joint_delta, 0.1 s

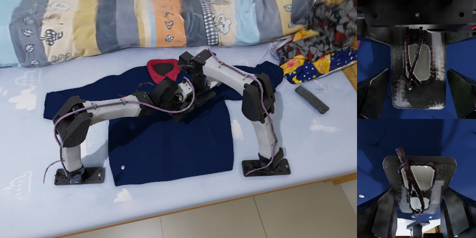R joints 41 125 111 -77 0 100, 296 -93 107, -1 -1 -100, -85 -52 2, 76. L joints -59 113 80 -9 0 0, 267 -46 103, 38 -64 -66, -86 -51 0, 87. Camera -209 -18 964, 44 -2 -90, -4 -100 0

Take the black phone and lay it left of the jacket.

R500500500500500500458 L498504503506494496500
